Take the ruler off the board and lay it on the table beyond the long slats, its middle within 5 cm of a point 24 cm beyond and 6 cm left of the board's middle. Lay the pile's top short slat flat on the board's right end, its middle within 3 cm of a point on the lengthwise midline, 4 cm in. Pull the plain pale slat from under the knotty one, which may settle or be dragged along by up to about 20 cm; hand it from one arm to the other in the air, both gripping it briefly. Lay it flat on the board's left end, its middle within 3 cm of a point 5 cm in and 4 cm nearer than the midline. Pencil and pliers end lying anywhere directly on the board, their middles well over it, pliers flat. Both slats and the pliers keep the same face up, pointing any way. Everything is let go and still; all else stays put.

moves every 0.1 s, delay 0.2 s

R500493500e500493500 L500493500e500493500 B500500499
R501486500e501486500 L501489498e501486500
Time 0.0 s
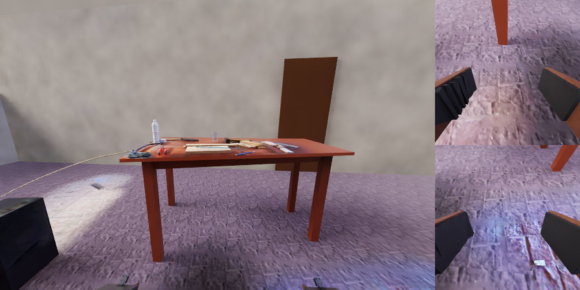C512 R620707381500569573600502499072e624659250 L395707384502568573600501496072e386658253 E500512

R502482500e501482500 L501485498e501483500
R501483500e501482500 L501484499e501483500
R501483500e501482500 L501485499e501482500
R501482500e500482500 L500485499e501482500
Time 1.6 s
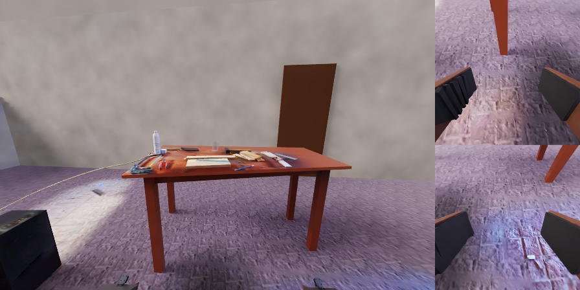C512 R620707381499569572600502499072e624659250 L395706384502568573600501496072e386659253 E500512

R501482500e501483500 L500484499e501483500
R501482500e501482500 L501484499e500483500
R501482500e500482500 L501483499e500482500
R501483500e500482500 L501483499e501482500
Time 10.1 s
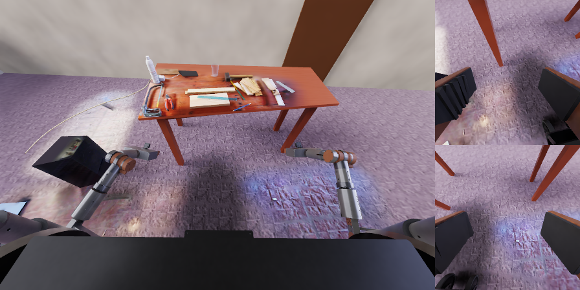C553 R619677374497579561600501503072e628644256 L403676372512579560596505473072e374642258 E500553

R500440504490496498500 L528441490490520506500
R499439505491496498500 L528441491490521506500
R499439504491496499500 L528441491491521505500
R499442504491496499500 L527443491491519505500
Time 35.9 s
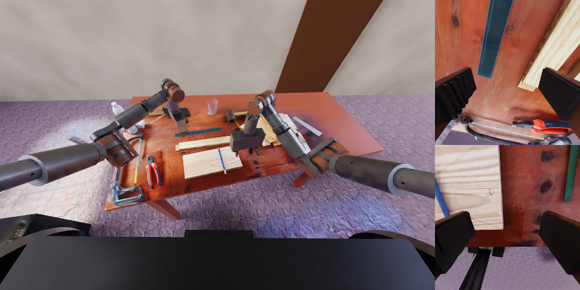C553 R540650349500600501598500520068e595614310 L449651386496600503555504417072e401596328 E500553

R565505504500502500500 L479504467496475499500
R565505504500503500500 L479503467496474500500
R565505504 L478503467496474500500
R566504504500502499500 L478503467497475500500
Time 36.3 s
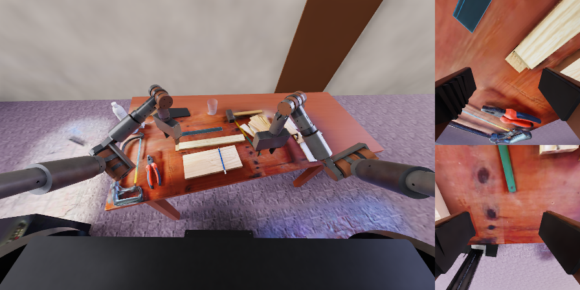C553 R568652350500600501599500517068e619618308 L439652371497600496584501445072e396609320 E500553

R566504503e557492487 L479504467497474500500
R565505503500503499500e557488485 L479504467496474499500
R566504503499503499500 L479503467496474499500e485519477
R566504503 L479503467497474500500e483517477
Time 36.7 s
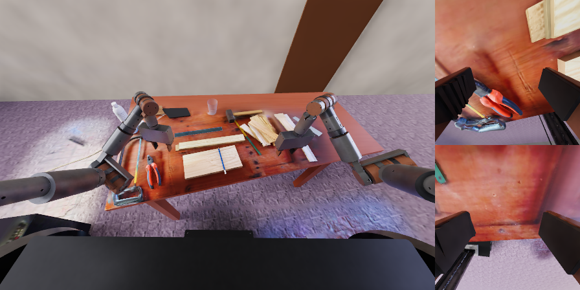C553 R595654352500600500599500514068e642617302 L429653357499599490599499484072e392620310 E500553

R564504503500502499500 L479504468497476501500
R562504502500503499500 L481503469496476500500
R548503501 L485502476497482499500e487511481
R535502501 L490502484499488499500e481505488
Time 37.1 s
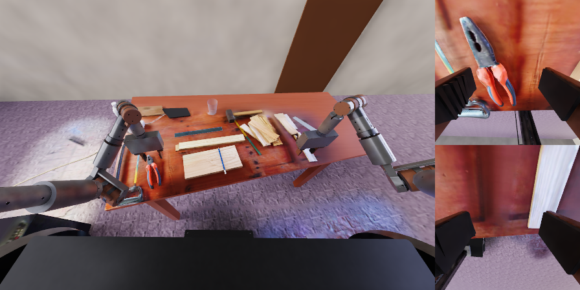C553 R623655353500600500599500512068e661612294 L420654343504599485597499524072e387628300 E500553

R517501500 L493501492499494501500
R505501499 L498501498
hold
hold
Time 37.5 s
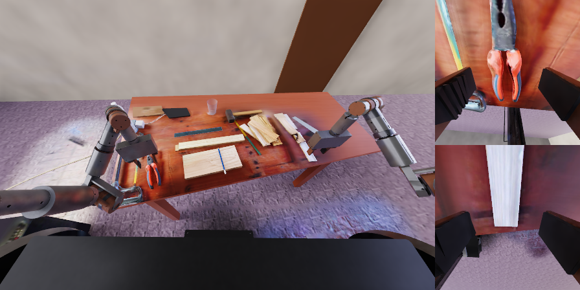C553 R635656353501600500599499510068e669608290 L416654337507598484592500539072e383631295 E500553

hold
R499503501 L500502499
R499507502 L500505498
R499509501 L499506497499499499500e482497499
R499509501 L500506497e478495500
R500509501500500501500 L498506497
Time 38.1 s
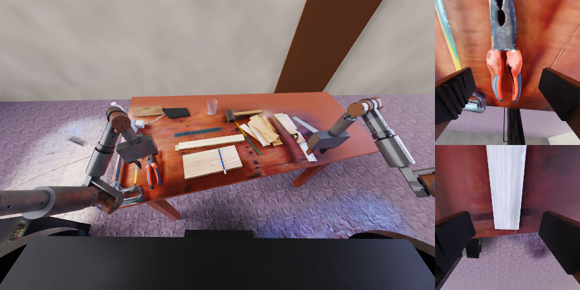C553 R635658354501600500599499511068e669609289 L416656337508598484592499539072e382631294 E500553

R500507501 L499505497
R500506500 L499507498e484495501
R500506500 L500509500e479493502
R500506500 L497509500
